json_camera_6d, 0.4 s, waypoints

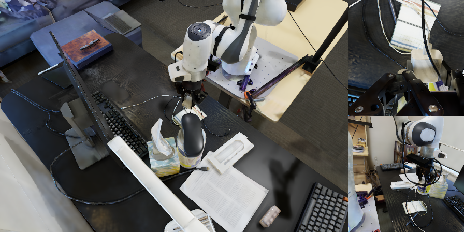R 63 -60 945, -3 55 84, 84 47 -27, 42. Camera 951, 0 -53 -85
{"arm": {"position": [0.063, -0.060, 0.945], "rotation": [0.540, -0.694, 0.477, 0.841, 0.467, -0.273], "gripper": 0.042}}

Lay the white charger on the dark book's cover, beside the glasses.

{"arm": {"position": [-0.010, -0.144, 0.887], "rotation": [0.694, -0.612, 0.379, 0.719, 0.605, -0.342], "gripper": 0.002}}
